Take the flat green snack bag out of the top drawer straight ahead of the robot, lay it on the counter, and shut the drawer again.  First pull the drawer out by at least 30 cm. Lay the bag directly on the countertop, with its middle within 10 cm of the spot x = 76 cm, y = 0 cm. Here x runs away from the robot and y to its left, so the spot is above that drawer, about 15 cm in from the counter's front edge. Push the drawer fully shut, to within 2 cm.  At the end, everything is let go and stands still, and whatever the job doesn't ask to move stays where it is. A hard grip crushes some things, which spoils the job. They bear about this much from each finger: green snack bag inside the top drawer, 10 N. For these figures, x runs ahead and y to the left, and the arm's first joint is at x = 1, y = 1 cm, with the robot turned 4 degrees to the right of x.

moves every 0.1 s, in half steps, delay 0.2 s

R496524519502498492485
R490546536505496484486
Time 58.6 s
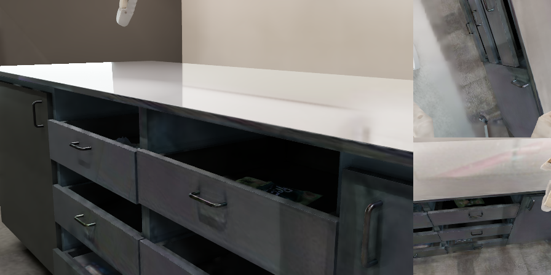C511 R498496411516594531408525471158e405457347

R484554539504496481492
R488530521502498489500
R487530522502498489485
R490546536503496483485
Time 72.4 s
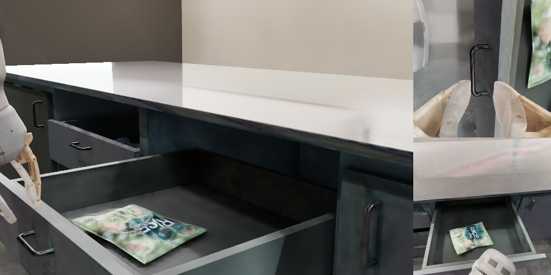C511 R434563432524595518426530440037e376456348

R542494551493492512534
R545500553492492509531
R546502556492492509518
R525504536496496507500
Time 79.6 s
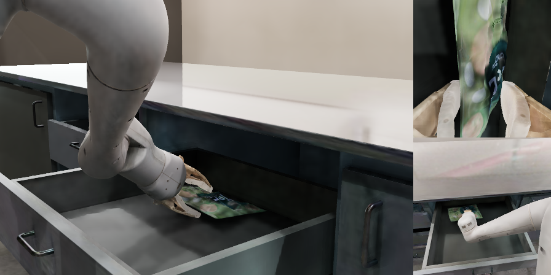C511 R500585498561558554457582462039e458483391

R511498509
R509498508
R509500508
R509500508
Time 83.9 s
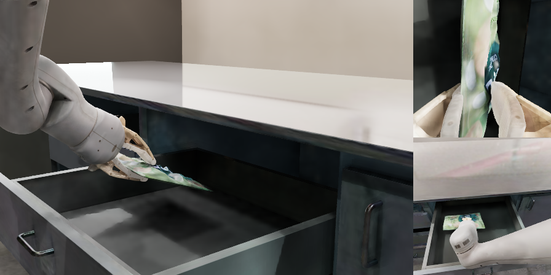C511 R472561476563559551454581463018e423462367

R471400466
R487394476
R502388485
R509386489
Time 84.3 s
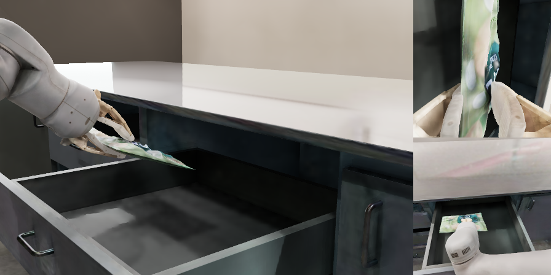C511 R464544470563559551455581462018e403457357

R510388492
R511390490
R509434493
R505476496
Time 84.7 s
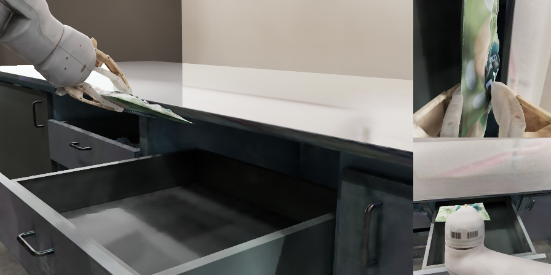C511 R466523468563559551455581462018e389456351

R502496497
R501496498
R503496499
R503496499
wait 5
R527500514
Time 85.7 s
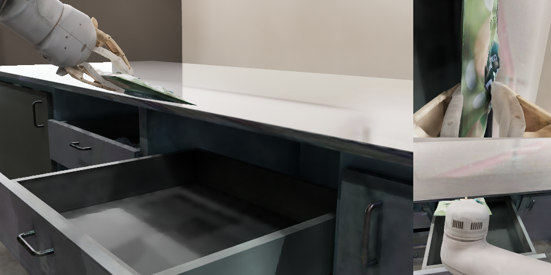C511 R466520468564558551455582464018e387456350

R552500529
R550508533
R548508536
R556506538
R551510535
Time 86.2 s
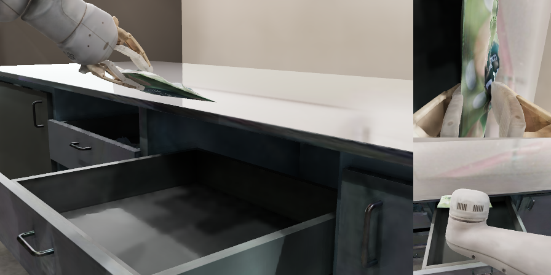C511 R477518473565557551456582464018e400456354

R551510535
R556506538
R550508537
R550508537
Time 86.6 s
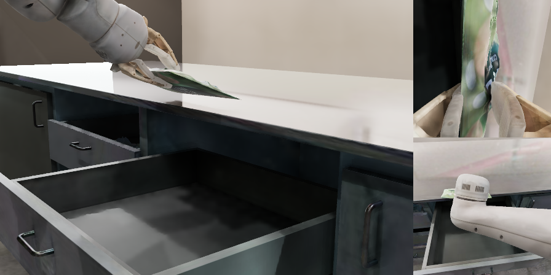C511 R489519480565557551456582464018e414459359

R556506538
R549508534
R550508537
R555506540
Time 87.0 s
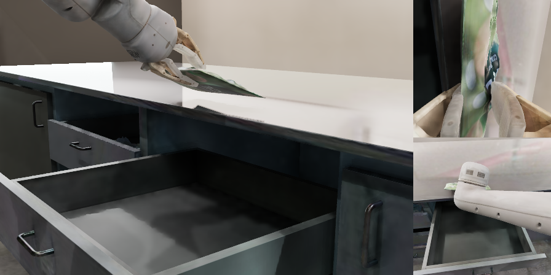C511 R500519486565557551456582464018e425462365

R551508535
R549510534
R547512535
R540514534
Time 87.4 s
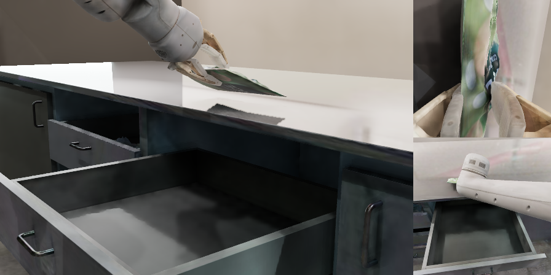C511 R510519492565557551456582464018e434465370

R524510522
R518514517
R516518516
R510518515
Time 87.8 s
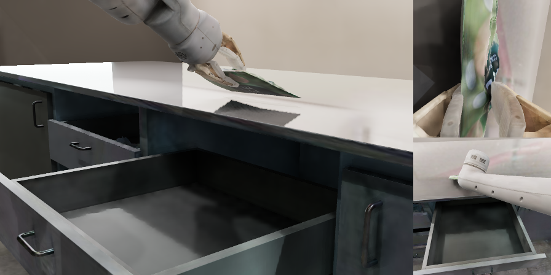C511 R519520497565557551455582464018e440468376

R506516513
R504516512
R503518511
R501516510
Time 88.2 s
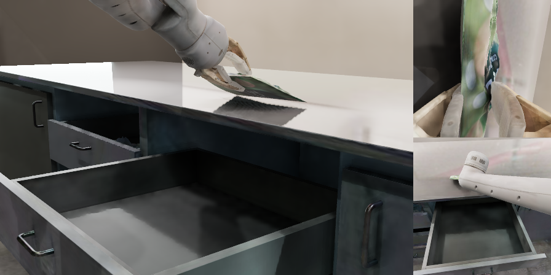C511 R521523499565557551455582464018e442469377

R499514509
R500512507
R499514506499500502514
R497514505499500502508
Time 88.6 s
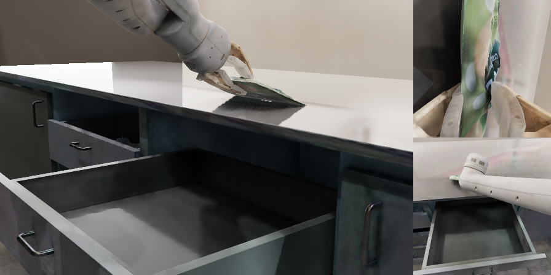C511 R522524499565557551455582464018e444470378

R497512505504498498523
R497510505507498492520
R497508501503500495511
R493504503
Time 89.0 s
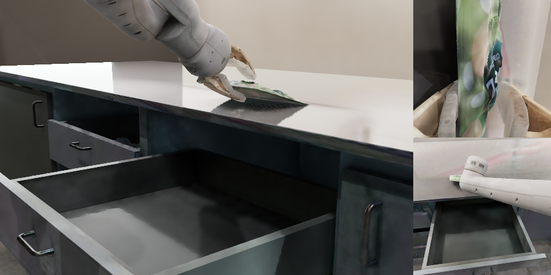C511 R522526500566554552457584467045e444470378

R493504503
R493504503
R493504503
R496504502
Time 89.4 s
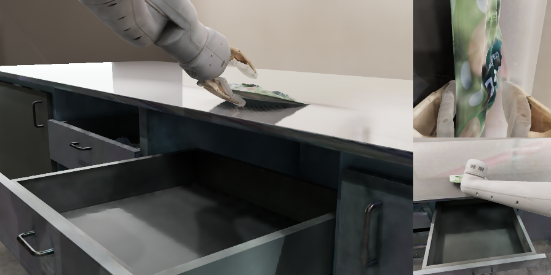C511 R522526500567553552458585467046e444470378

R496504502
R496502502
R497502501
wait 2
R475502483
R452502464
R466502468
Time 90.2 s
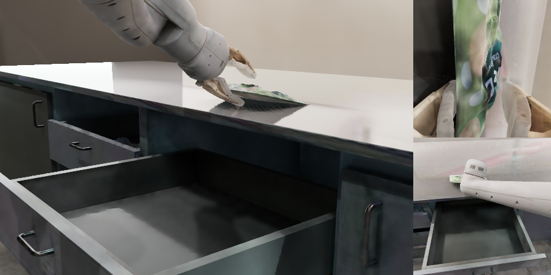C511 R519526499566553552458584467045e442469377

R469502465
R456502457
R468500464
R474500459496500502500
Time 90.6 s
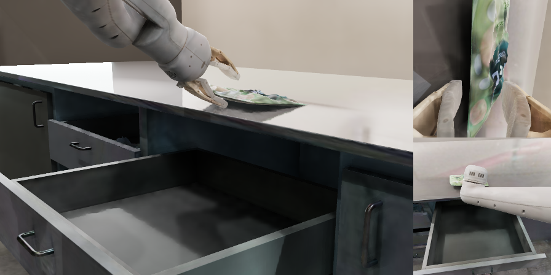C511 R512526494566553553458585467045e436466372

R466500447494500506500
R468498444495502504500
R473496440494502506490
R472492434492500509489
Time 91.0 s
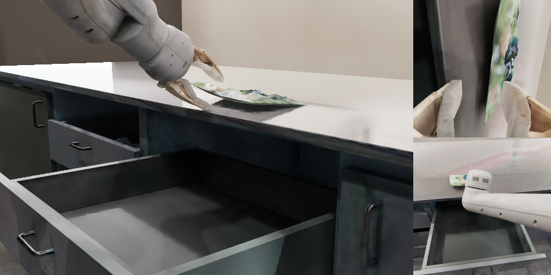C511 R503527484564557551455582464045e426462364

R475480433492502509493
R486482454497502505500
R485486456497502505492
R474492442492500509492
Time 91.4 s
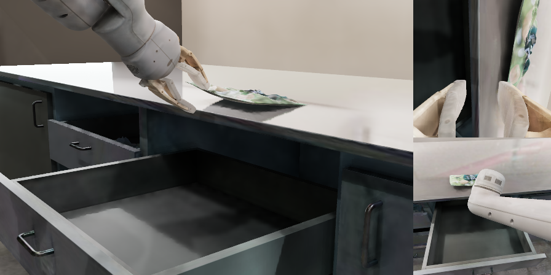C511 R497527472559565548449576460035e416460357

R473486432492502509495
R484486453495502504500
R482492456495502504492
R469502447493502508492
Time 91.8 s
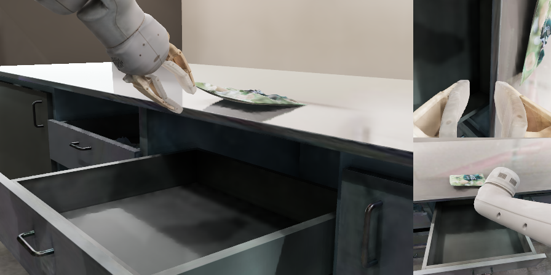C511 R492527461554571544444570455027e406458353

R465500437492502509500
R478496459495502504500
R477500461496502502500
R463512452494500506500
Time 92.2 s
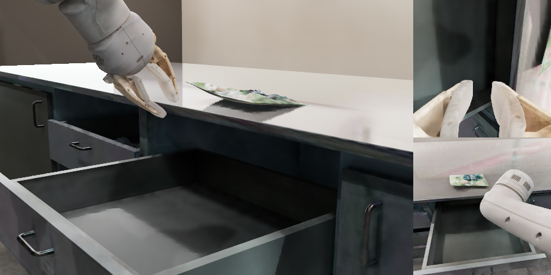C511 R485529452549577540440564452019e398457350

R461510444493502508500
R475504464
R476508467496502502493
R461518460494500506493
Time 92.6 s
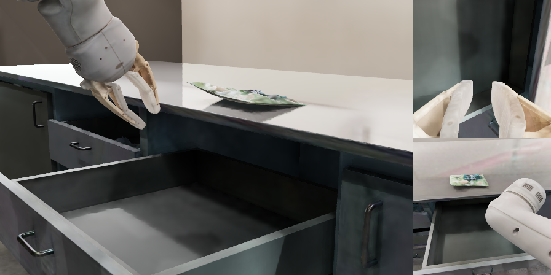C511 R477533443545582536436558450019e387456347

R458520454494500506500
R474508470
R473510467496502502500
R461520460494500506500
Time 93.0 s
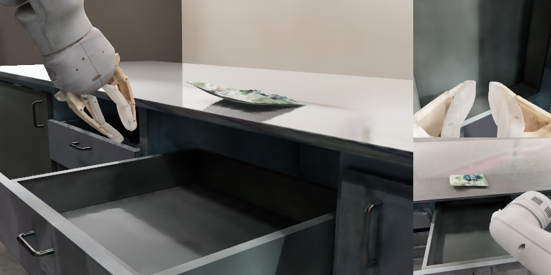C511 R469538435541585533433553447013e378456347

R458522454493500508500
R474510470
R475510468496502502495
R464520460494502506495
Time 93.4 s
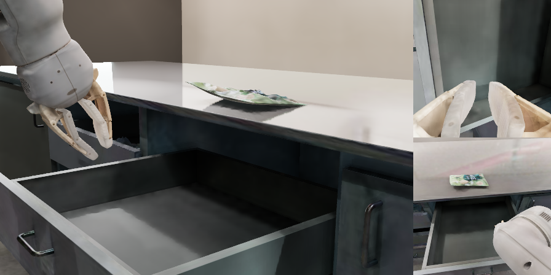C511 R461543428535589530431546445013e369456346

R458522454492502505500
R473512467
R475514468495500504500
R464526462493500508500
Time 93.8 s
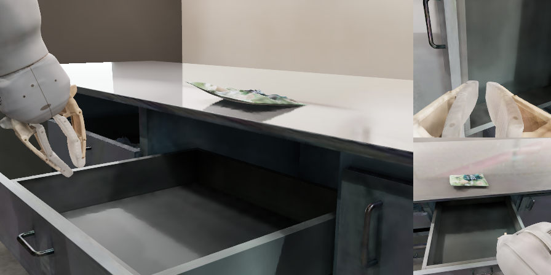C511 R454548421532591526429541443007e362456346

R461530456493502508500
R475516471
R482526480497500501493
R478546478496500502493
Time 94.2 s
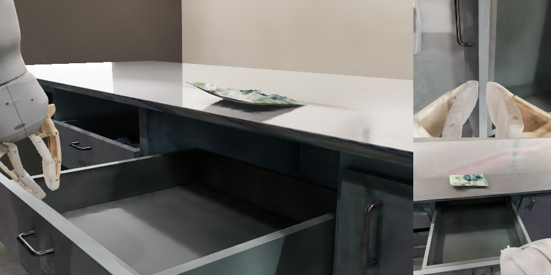C511 R446554414526594522426534442007e357457346

R478546478
R488550488
R496560495
R498550496
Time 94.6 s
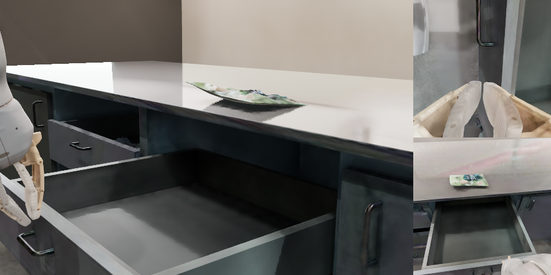C511 R442564409525595520426532442000e356457347

R503550502
R511560509
R507546509
R518520520
